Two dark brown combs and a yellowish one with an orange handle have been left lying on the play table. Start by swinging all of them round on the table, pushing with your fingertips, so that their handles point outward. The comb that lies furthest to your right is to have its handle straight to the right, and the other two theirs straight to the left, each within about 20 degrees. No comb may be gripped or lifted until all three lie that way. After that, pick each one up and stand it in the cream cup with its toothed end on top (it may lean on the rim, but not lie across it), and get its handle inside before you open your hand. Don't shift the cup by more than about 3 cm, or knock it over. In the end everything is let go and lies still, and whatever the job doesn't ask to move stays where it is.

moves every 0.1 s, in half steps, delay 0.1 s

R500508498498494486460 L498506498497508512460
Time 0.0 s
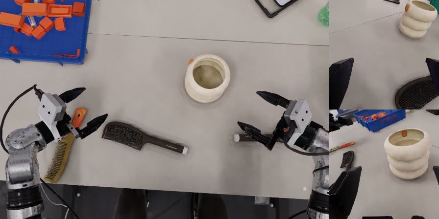C579 R547676287418522552556519581084e578668218 L463680291574536557566479428084e437666220

R502516496495488472460 L495512495495518527460
R501528494492478451460 L491522493491532545460
R501536492489472439460 L489526491489540558460
R501542488487468427461 L487534489486546566461
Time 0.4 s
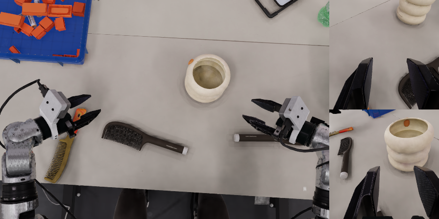C579 R548679287420543542550509586024e581663222 L462683290572554544557490418023e435660224

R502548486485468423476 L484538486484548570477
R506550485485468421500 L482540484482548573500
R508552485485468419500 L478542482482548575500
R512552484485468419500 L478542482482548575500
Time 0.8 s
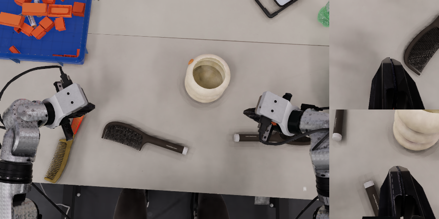C579 R547685285442578523532496595000e583655230 L460688288551584519532502405000e433652233

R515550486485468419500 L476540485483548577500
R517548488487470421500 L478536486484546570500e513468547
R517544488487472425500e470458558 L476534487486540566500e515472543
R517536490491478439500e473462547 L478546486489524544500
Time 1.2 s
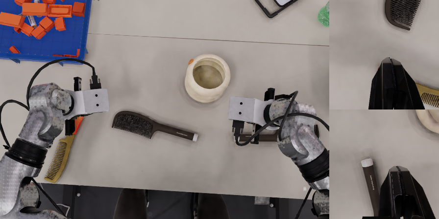C579 R548692283479597509509493599000e580648239 L458693287516599502502502400000e435647241

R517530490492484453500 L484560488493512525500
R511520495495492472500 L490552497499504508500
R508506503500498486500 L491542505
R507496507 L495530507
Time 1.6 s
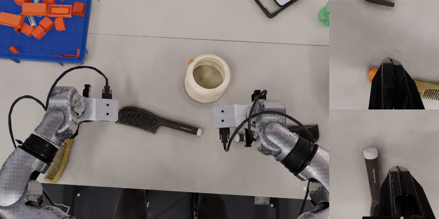C579 R549696281498600503499497600000e576644245 L456702284506600497496497400000e437648243

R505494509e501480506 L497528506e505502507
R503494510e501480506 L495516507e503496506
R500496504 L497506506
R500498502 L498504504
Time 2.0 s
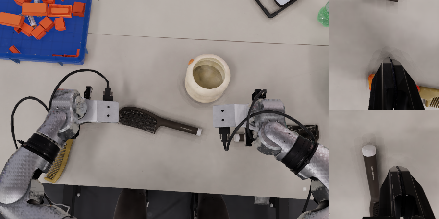C579 R550696282500600503500497600000e576643245 L456705285505600498495498400000e437648243

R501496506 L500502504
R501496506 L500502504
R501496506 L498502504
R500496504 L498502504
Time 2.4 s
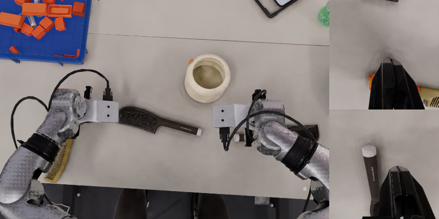C579 R550696282500600505500495600000e576643245 L456705285505600498495498400000e437648243

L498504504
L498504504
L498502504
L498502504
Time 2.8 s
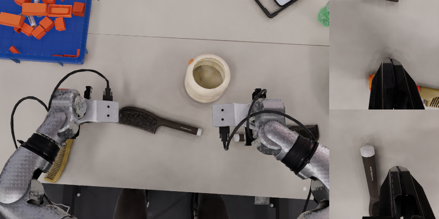C579 R550696282500600505500495600000e576643245 L456705285505600498495498400000e437648243

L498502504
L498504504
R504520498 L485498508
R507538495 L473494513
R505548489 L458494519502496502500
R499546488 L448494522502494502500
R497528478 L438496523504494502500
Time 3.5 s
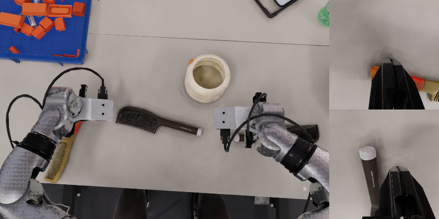C579 R551702281500600504502496600000e577645244 L451705287505600498495498400000e437648243

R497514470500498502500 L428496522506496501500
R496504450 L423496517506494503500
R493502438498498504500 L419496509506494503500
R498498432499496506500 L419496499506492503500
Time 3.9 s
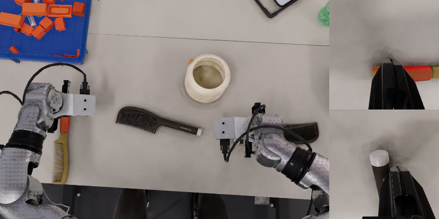C579 R552705273499600503502497600000e580647240 L440705289505600500497500400000e437647243

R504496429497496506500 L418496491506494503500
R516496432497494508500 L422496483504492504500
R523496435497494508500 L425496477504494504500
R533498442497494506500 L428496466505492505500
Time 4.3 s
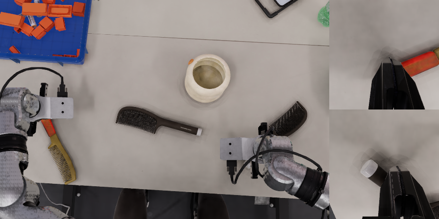C579 R557704261497600501502499600000e586645231 L427705286503600503500503400000e435646241

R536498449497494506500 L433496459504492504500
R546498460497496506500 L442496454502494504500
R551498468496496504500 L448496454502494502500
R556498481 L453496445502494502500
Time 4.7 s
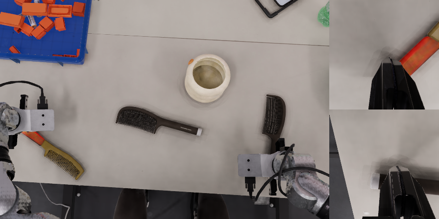C579 R566704254496600499501501600000e590639221 L417705278500600504502504400000e433643237

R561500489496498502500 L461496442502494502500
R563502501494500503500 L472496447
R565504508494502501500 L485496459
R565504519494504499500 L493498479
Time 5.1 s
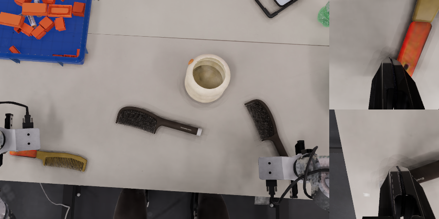C579 R577704254496600498500502600000e591635217 L411705268499600504504504400000e430640231

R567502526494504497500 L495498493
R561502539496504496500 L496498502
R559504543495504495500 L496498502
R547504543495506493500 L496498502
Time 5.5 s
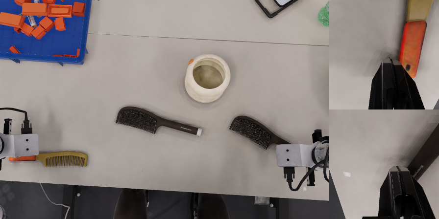C579 R586704262496600497502503600000e590637221 L411705267500600504504504400000e430638230

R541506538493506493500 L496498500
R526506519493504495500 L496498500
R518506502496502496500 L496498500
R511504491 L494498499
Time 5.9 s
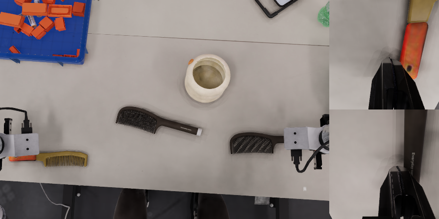C579 R591704268499600496505504600000e589641226 L411705267501600505504504400000e430638230

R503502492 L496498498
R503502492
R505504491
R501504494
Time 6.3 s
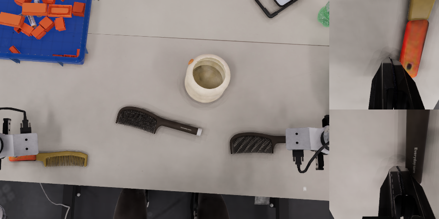C579 R591704267500600495505505600000e589641226 L411705267500600505505505400000e430638230

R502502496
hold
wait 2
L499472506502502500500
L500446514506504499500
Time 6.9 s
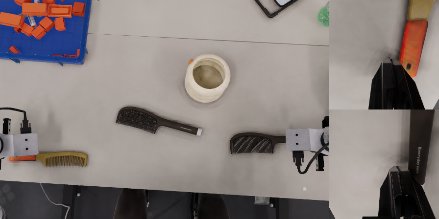C579 R591704267500600495505505600000e589641225 L410704267500600505505505400000e430636229

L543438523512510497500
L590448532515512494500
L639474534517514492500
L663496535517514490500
